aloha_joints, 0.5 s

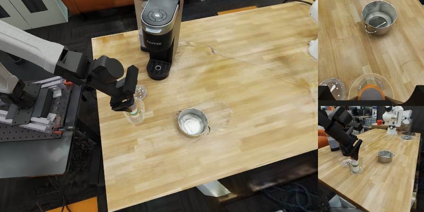R joints -8 107 70 -13 0 0, 446 -64 110, 63 -9 -77, -14 -99 0, 47. Camera 542 -358 664, 3 45 -89, 100 -7 -1
[-0.141, 1.876, 1.221, -0.230, 0.002, -0.002, 0.64]

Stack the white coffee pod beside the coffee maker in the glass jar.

[-0.137, 1.891, 1.211, -0.201, 0.009, 0.008, 0.56]
